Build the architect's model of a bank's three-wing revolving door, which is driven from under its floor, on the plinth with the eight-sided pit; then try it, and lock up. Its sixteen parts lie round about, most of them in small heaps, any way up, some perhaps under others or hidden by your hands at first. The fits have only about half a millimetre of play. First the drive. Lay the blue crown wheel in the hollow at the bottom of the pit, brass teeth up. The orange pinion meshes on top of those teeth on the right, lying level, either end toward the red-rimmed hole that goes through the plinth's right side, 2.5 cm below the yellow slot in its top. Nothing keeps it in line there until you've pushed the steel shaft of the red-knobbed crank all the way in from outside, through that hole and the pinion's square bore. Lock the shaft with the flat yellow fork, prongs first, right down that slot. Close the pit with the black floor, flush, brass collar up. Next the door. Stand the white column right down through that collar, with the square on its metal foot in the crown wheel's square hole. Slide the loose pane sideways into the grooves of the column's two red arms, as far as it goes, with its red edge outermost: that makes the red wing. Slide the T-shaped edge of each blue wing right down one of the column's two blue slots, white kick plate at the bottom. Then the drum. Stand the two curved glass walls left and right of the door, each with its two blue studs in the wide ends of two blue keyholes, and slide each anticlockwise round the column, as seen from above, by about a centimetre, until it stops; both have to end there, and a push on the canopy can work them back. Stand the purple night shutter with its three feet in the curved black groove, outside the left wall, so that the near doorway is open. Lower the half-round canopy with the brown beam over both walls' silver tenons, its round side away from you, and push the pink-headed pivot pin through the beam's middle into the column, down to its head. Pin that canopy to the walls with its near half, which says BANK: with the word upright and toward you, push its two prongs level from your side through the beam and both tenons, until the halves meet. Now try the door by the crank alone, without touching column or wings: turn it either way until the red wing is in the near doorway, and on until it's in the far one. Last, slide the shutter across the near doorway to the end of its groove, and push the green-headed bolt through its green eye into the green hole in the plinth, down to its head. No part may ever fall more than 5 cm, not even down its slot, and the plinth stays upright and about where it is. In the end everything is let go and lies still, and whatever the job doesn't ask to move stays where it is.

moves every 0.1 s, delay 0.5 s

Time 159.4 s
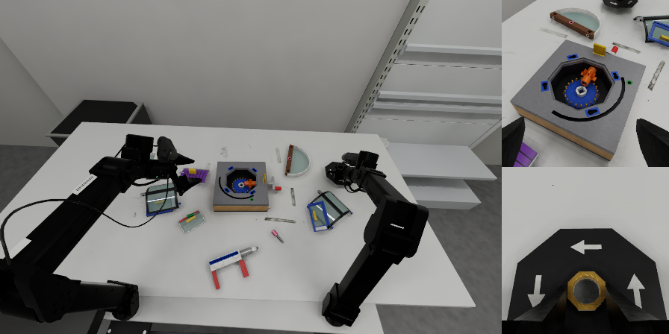C551 R604673394509571570599500486032 L457633356575552542548501413087

R500498500
R499498500
R500498500
R500498500
R500498500
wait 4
R486493501500497500490
R472488502500494500490
R463484504501492500490
R477490502501495500490
R479491500500495500490
R474489499499494500490
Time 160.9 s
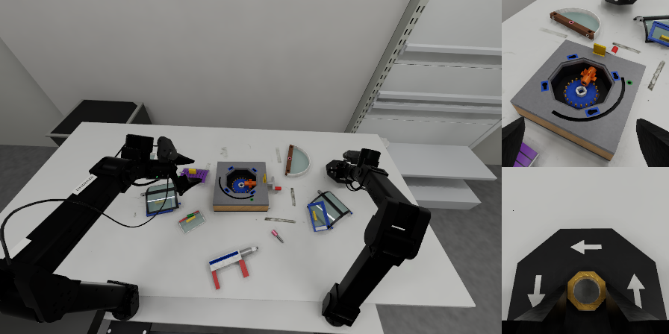C551 R603672394508572569599501487032 L457633356575552542548501413087

R464486500500492500490
R476491500500494500490
R478492499500495500490
R474491497500494500490
R464486497500492500490
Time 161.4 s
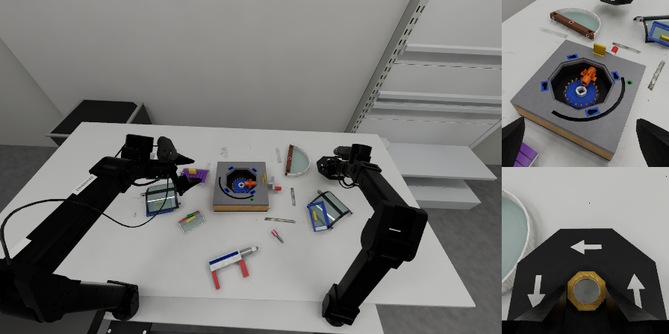C551 R589666395501572570600501498032 L457633356575552542548501413087

R477490499500495500490
R478492497500495500490
R473492495500494500490
R463489494500491500490
R476493497500494500490
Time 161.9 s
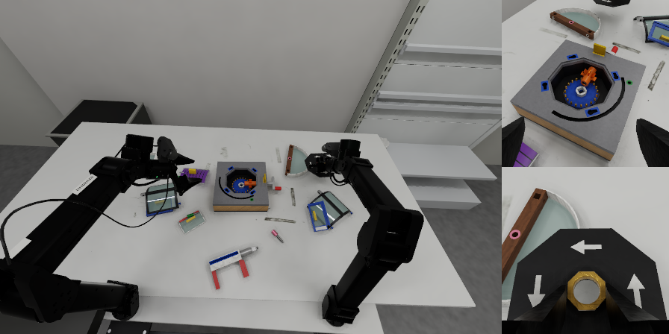C551 R574661394492571570599501510032 L457633356575552542548501413087

R478494496500495500490
R474493494500494499490
R464489493500491499490
R477493496500495499490
R478495495500495500490
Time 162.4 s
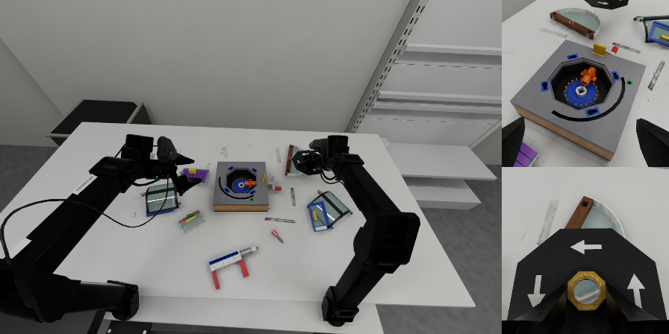C551 R560657393484571569598502521032 L457633356575552542548501413087

R473495493500493500490
R464492491500491500490
R476494494500494500490
R477497494500495500490
R472498493500494500490
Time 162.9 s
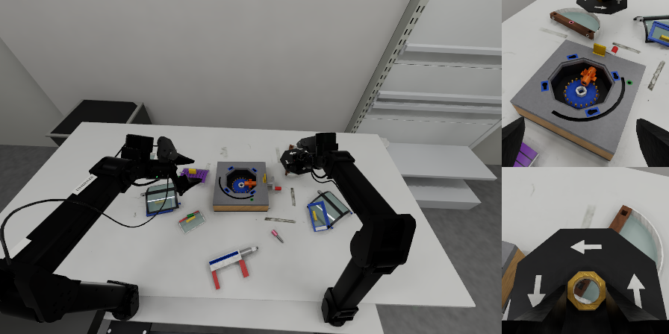C551 R547653390476571566595501532032 L457633356575552542548501413087

R463496492500491500490
R477497495500494500490
R477502496500495500490
R471506495499494499490
R462506493500491499490
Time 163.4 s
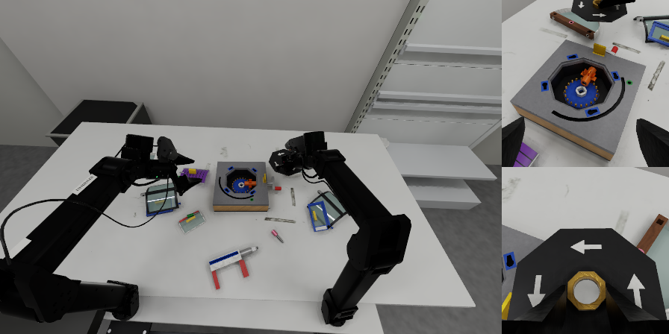C551 R534651387469571563590501543032 L457633356575552542548501413087

R477504497500495499490
R478505498500495500490
R472507496500494500490
R462509492500491500490
R475506496500494500490
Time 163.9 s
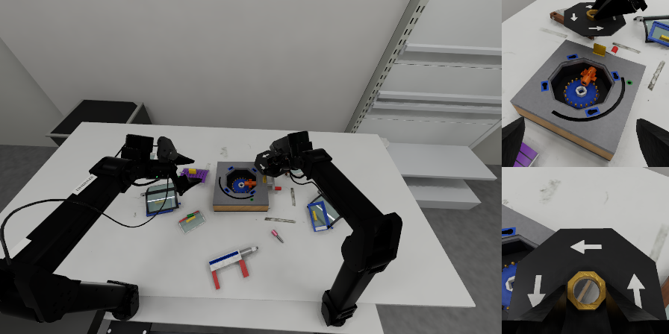C551 R519651384461571559584501554032 L457633356575552542548501413087

R478508496501495500490
R475511495501495500490
R470514492500493500490
R479514494499495499490
R487515497500497499490
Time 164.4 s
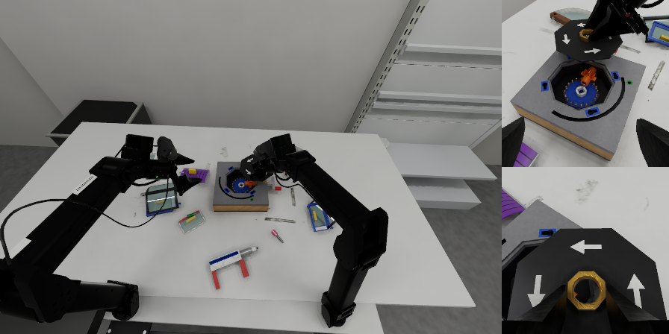C551 R505653381455571554578501563032 L457633356575552542548501413087

R490516498500498500490
R491517498
R493515499500498500490
R494512499
R496511500
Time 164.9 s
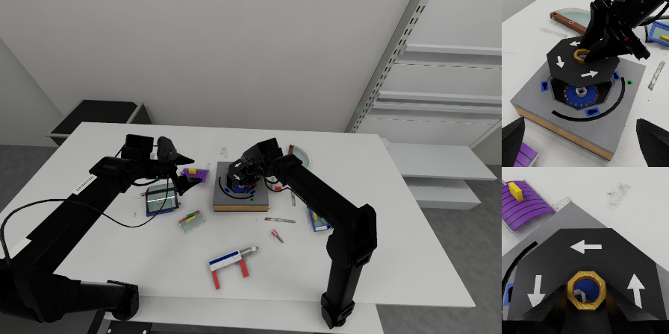C551 R495657378451571551572501569032 L457633356575552542548501413087

R498511500
R499513501
R499513501
R499511501
R499507501
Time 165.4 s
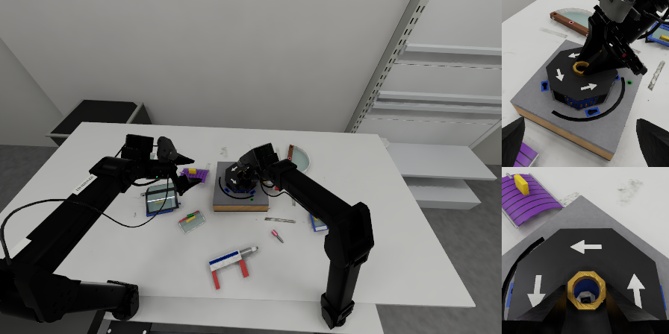C551 R493661377449570550571501571032 L457633356575552542548501413087

R500506501
R500506501
R500505500
R500505500
R500505500
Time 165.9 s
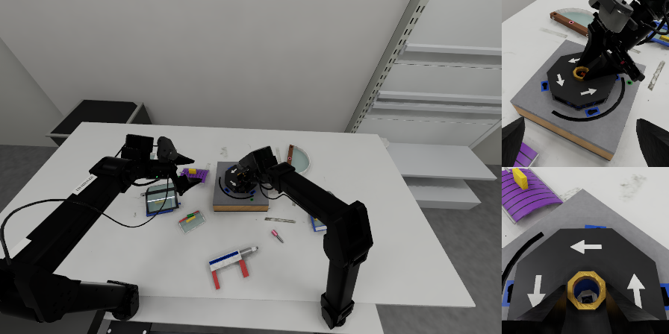C551 R492664377449570550571501571032 L457633356575552542548501413087

R500504501
R500503500
hold
hold
hold
hold
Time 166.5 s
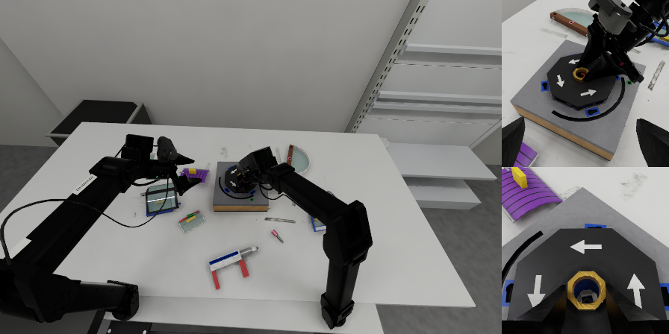C551 R492665377449571549571501571032 L457633356575552542548501413087

R500501501
R500503501
R500504501
R500505500
R500504500
R500503500
R500503500
R500504501
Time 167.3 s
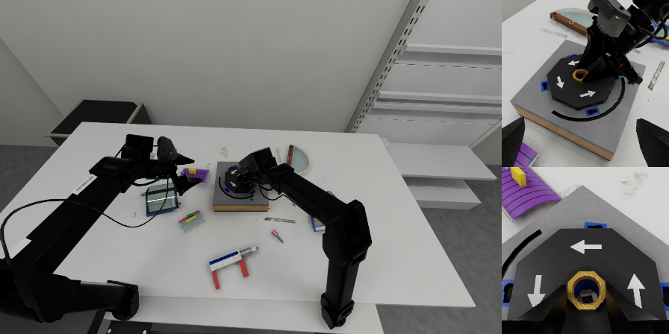C551 R492666377449571549571501571032 L457633356575552542548501413087

R501505500499500499490
R502505499
R503506498498500498490
R503508497497500498490
R504510495497500497490
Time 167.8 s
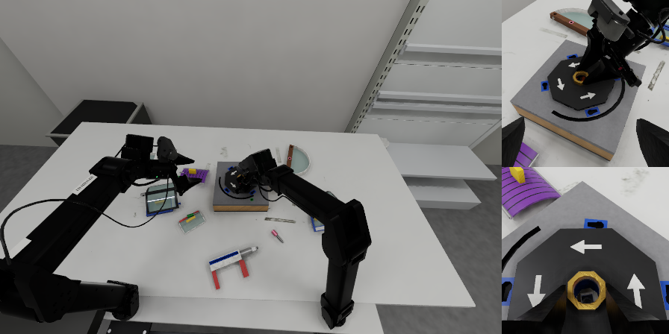C551 R492668377449571549571501571032 L457633356575552542548501413087

R504511495496501497490
R505512494496501497490
R506514493495501496490
R500500500500500500490
hold
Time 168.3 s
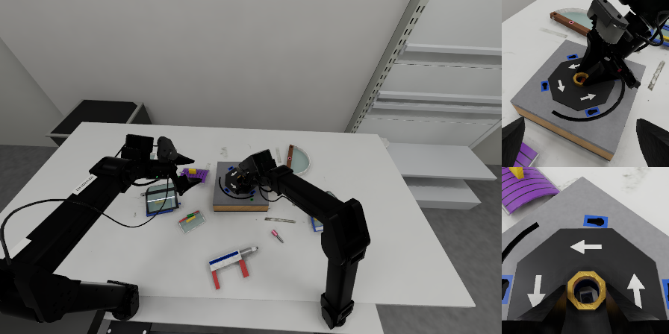C551 R492669377450571549570501571032 L457633356575552542548501413087

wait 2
R500502499499500500516 L512507494494501502471
R500501499500500500516 L524515489489501505471
R500501499500500500513 L523518488488500506483
R505496496 L520519486487499507500
R508490492 L522519483487500509500
R510488492 L521518483488500508500
R515482489500500500540 L519518481489500510500
R520477486499499501540 L519519479489500511500
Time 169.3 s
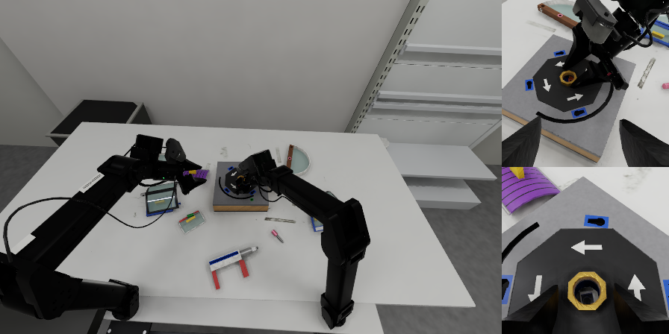C551 R492669377449571549570501571046 L464637352573559535546494412059

R520476487500499501526 L517518480490500511500
R521477488501498503507 L514518479491499512500
R524478488500497504500 L514517477493500512500
R525476489501497505500 L514516476493500512500
R524475488502496505500 L512516475494500513500
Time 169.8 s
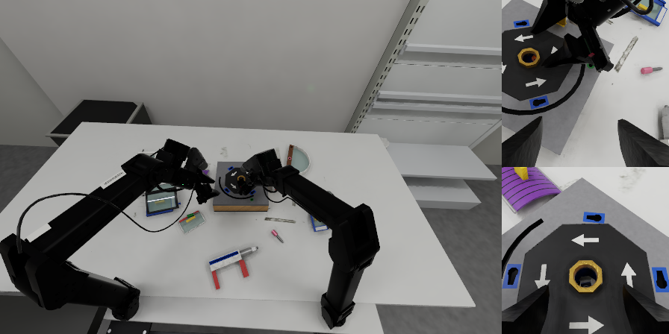C551 R498662373449570549570502571080 L475644343565573521546485412059

R523475486503496505500 L510516474495500515500
R523476486503496505500 L509515475495501515500
R522475485503496506500 L507514475497501515500
R523476483503496506500 L505513473498501515500
R522476482504496506500 L504512474499501514500
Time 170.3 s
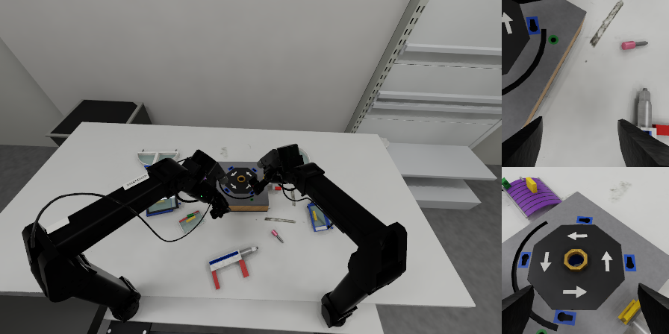C551 R509650368442565549568505573087 L483651332551586511546484413059

R521476481505496506500 L502511476501501515500
R521476479506496506500 L501511476502502515500
R519477479506496506500 L501510476502502515500
R518478477506495505500 L499510477504502514500
R516480477506496505500 L498509480505503513500
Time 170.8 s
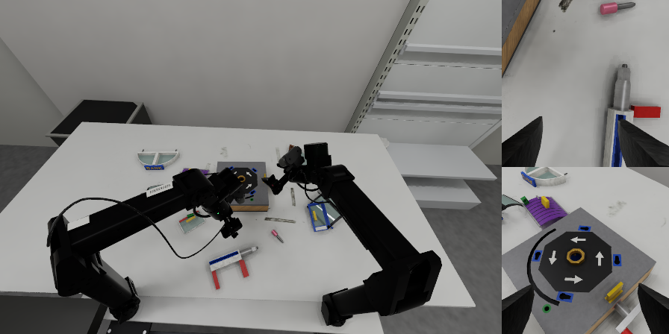C551 R520638362434555551564506577087 L488657318531595505546489412059

R514482479505496504500 L497507484505502512500
R510486483504497504500 L497505488504501510500
R505493489502498502500 L497509492504501508500
R501497494 L496512495504501506500
R500500497 L497512497503501505500
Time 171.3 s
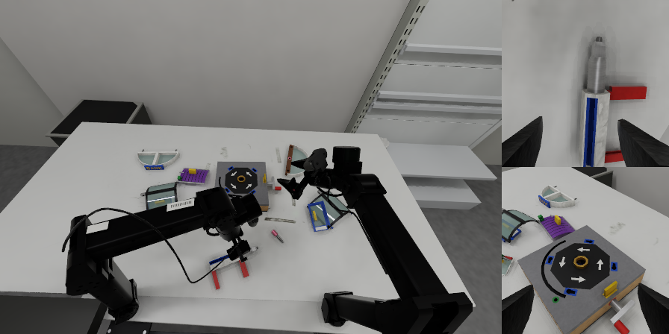C551 R530626353427543553560503580087 L490661306512599508541502409059

R500500497 L499509499503501503500
R500501497 L499508499503501503500
R500500498 L499508499503501503500
L499508499503501503500
L498508499503500503500
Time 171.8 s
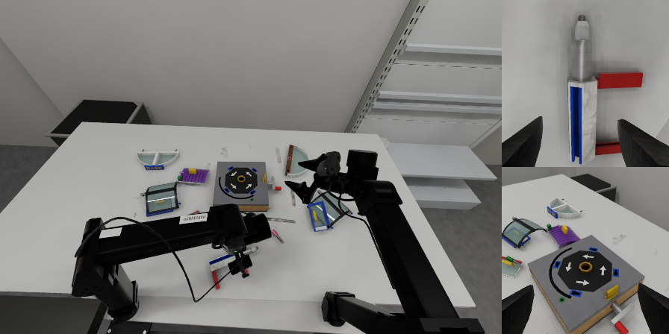C551 R532623350424539553558501582087 L489666301502599512538510408059

L499505500503500503500
L499503501502500502500
L498501502
L498500502
L499500502
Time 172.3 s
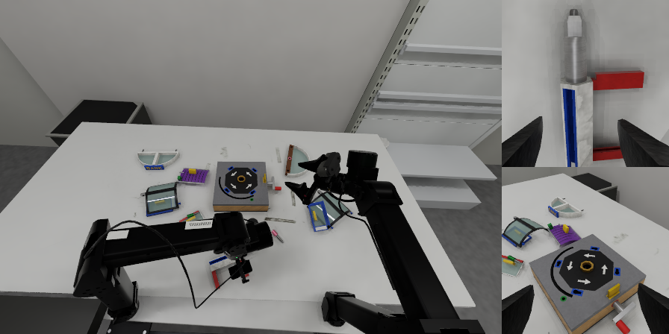C551 R532623349424539552558502582087 L489669300499599514536513408059

L498500502
L498500502
hold
hold
hold
hold
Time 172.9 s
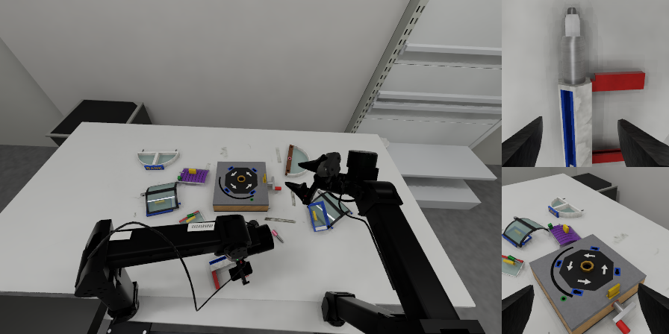C551 R532623349424539552558502582087 L489670300498599515536515408059

L499513502502500502500
L498525505503499504500
L499526505502499503500
L501520504
L501513504
L501511503
L501508502
